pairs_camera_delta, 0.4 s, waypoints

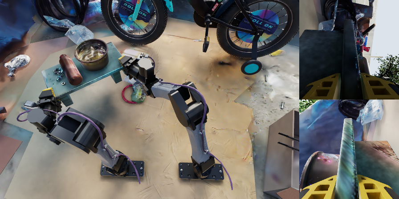R -142 -193 898, -75 -55 37, 2 54 84, 18. L -444 -36 809, -18 -86 49, -9 -48 -87, 20. Camera 890, -1 -52 -85

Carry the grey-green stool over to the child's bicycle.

R: position x=+165 y=+28 z=-43 rotation rx=+4.9 ry=+8.4 rz=+16.8 grip=-18 | L: position x=+123 y=-60 z=+22 rotation rx=+2.5 ry=+5.7 rz=+17.4 grip=-20
